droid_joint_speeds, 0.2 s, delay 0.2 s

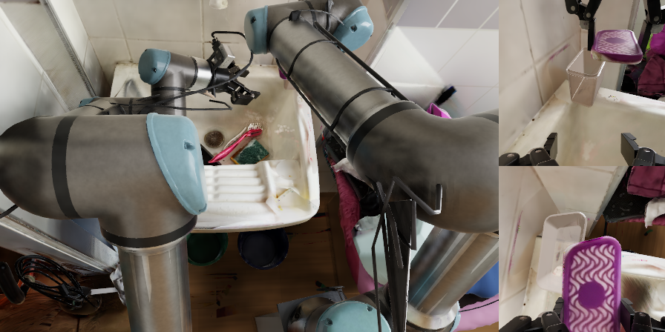R joints -85 -111 -92 -67 89 -85, 625 -313 143, 0 -2 -100, -100 0 0, 61. L joints -99 -132 -98 -16 39 -121, 643 -207 71, 15 -80 -58, -98 -19 1, 71. Camera 83 7 862, 37 -18 -91, -22 -97 10

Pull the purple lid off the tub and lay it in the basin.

[0.15, -0.21, -0.45, 0.69, -0.02, -0.73, 0.75, 0.23, 0.58, -0.53, 0.05, 0.59, -0.54, 0.19]
